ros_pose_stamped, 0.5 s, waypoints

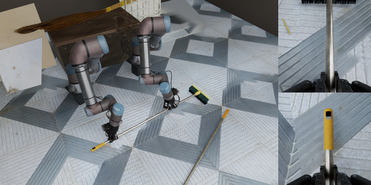R 531 -344 52, -2 -29 -96, -100 8 0, 19. L 579 234 62, 3 39 -92, 100 -8 0, 20. Camera 1359 -717 1405, -56 43 -70, 61 79 0
right_pose: {position: {x: 0.5313, y: -0.3437, z: 0.0517}, orientation: {x: 0.672, y: -0.726, z: 0.099, w: 0.106}}
right_gripper: {position: 0.0190}
left_pose: {position: {x: 0.5787, y: 0.2339, z: 0.0618}, orientation: {x: -0.719, y: -0.665, z: -0.147, w: 0.137}}
left_gripper: {position: 0.0196}

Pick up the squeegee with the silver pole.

right_pose: {position: {x: 0.4981, y: -0.3621, z: 0.0570}, orientation: {x: 0.717, y: -0.681, z: 0.109, w: 0.103}}
right_gripper: {position: 0.0002}
left_pose: {position: {x: 0.4715, y: 0.2172, z: 0.0638}, orientation: {x: -0.676, y: -0.710, z: -0.135, w: 0.144}}
left_gripper: {position: 0.0003}
